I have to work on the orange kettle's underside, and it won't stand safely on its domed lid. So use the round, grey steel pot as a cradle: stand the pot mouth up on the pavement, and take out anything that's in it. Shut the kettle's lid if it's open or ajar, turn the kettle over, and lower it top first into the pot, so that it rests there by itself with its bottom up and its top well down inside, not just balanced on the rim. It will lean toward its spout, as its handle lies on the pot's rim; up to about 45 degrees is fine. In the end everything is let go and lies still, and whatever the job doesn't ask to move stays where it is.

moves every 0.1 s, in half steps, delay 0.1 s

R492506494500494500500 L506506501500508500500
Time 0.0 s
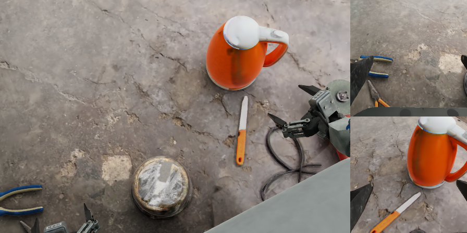C571 R563737343444555562574499568101e644651227 L440742280473559576595504530101e485665142

R483514489499486497500 L510512503497514501500
R470526480498476495493 L514522503495526502493
R463530476498470495493 L521528507496534500493e416496496
R459534471498468495490 L520532506495536502490
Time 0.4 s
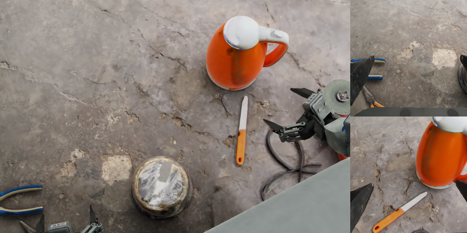C571 R558740340438557554565498576098e646651232 L443744281484560578599505516098e477665141

R459536471498466495494 L522534505495538502494
R457538470497466496492 L524532506495538502492
R460538472498466495494 L522534505495536502495
R459538471498466495492 L524534506495536502492
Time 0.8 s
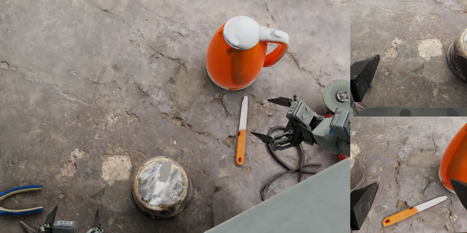C571 R549747334429560537544497590089e648653244 L448751282505563577599505489088e460665143

R459536471498466495494 L522534505495538502495
R459536471498466495492 L521532507495538502492
R459536471498466495494 L521534507495536502494
R458536473498466495493 L524534506496536500492
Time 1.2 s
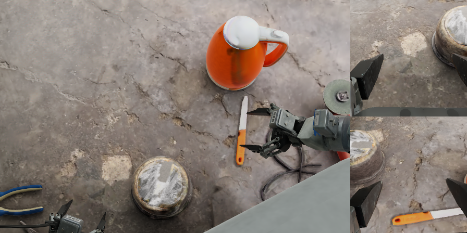C571 R541754328425563518521497598080e647657255 L454757283525566571593505463080e446666149

R458536473498466495495 L522534505496538500495
R458534473498466495495 L520534506495538502500
R458534473498466495500 L519532508495536502500
R458534473498466495500 L520532508495536502500
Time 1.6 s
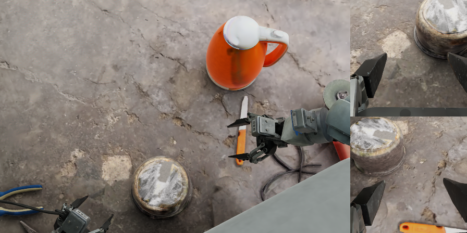C571 R533760322425566501499498600074e643663265 L458762284541568561581504442074e437669158

R458536473498466495500 L520534506495538502500
R460532477498468495500 L517530507496534503500
R466526480497474496500 L512526507497528501500
R472522485499480497500 L515520506497522501500
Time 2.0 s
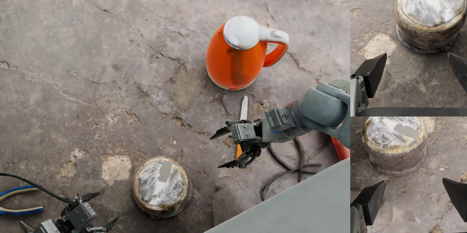C571 R524768316430569481473500596073e635671274 L463769285555570545561502421074e430674170

R484514492501488498500 L509514505497512501500
R489510492498490499500 L509510505498510499500
R489512490498488499500 L508510502498512499500
R487512491501490498500 L507510504500512500500
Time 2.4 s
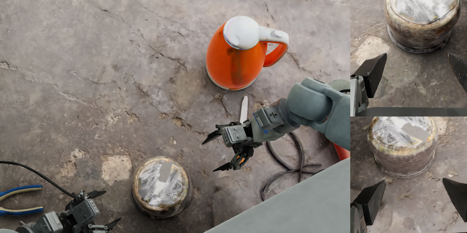C571 R521770314434570474464500593073e631675278 L465772285560571537553501415074e428677176

R489510492501492498500 L507508504500510500500
R489510490498492499500 L508508502498508499500
R489510492498492499500 L507508504498508499500
R490510493499490497500 L507508504500510500500
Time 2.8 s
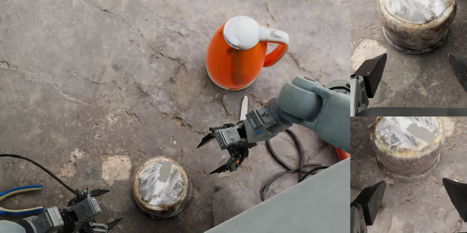C571 R519772312436571470458501591073e627677281 L466773286562571533547500412074e428678180

R492506494498492499500 L507506504500506500500
R496504498 L504502502
hold
hold
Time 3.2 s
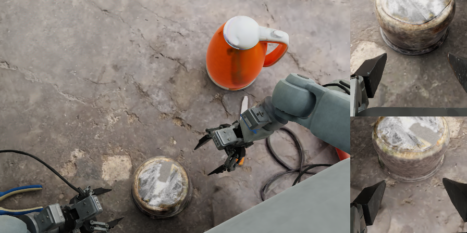C571 R518773312438571467455502589073e625678282 L467774286563571531544500410074e428679182

hold
R497500496
hold
hold
hold
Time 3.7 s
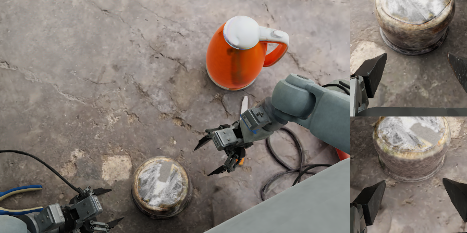C571 R517774312438571467455502589073e625678282 L467774286563571531544500410074e428679182

hold
R495508497 L507508504
R489518494 L512516504
R482532491 L522530509
R478540491 L527540514
R475542487 L532544517
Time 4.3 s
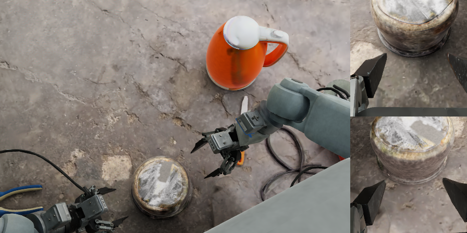C571 R515778310438571467454502589073e622681282 L470778287563571530544500410074e430682184

R475542487 L530544516
R475536487 L528536515
R476530490 L527528514
R478518491 L523518512
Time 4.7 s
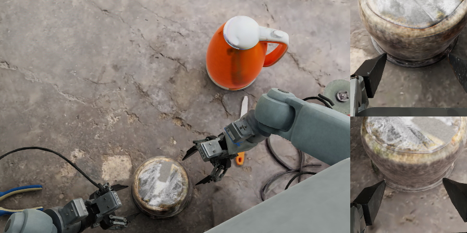C571 R509785307438571466454502589073e616685281 L476786290563571530544500410074e434686189

R478512491 L523510512
R481506492 L519504510
R483504493 L518500509
R483500489 L522498509
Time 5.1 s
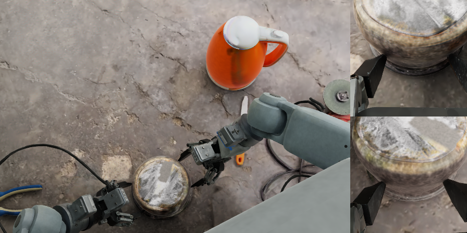C571 R506787306438571467455502589073e613687281 L479788292562572530544500410074e436688191

R478498486 L527496512
R478496486501500503492 L526494511501502498491
R478494486501500503492 L525492509502502496490
R478494486500500504492 L527492510505502496491
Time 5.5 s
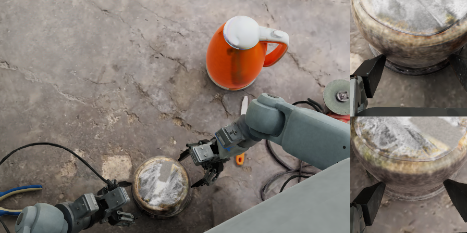C571 R506788306439572468455502589073e613687281 L479789292561573529544499410074e437688192

R481488488500500504493 L525488509505502496493
R481488488498500504494 L525488509503500495494
R481488488498500504494 L526488507503500495494
R481488488497498505505 L525488509503500495495
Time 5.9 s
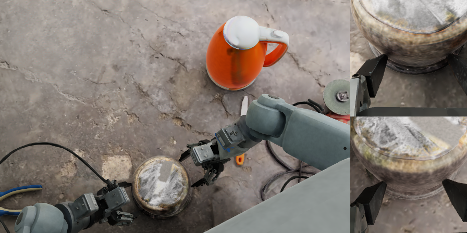C571 R506788306439573468456502590071e613687280 L479789292561573529544499410071e437688192

R480482487 L525480509505502496505
R480474487 L525474509505502496500
R479460489 L525458509505502496500
R478448491 L524446510505502496500
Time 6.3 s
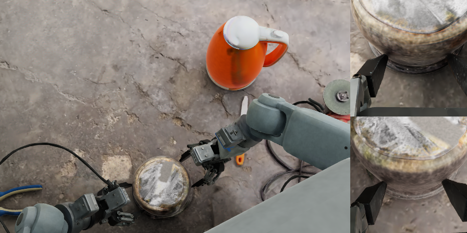C571 R507788306439573468455502589070e614687280 L479789292561574529544499410070e436688191

R478438491499500506500 L523436512505502496500
R478430491499500506500 L523430512506502494500
R476450490501498507500 L524448510506502494500
R476470490501498507500 L524470510505502496500
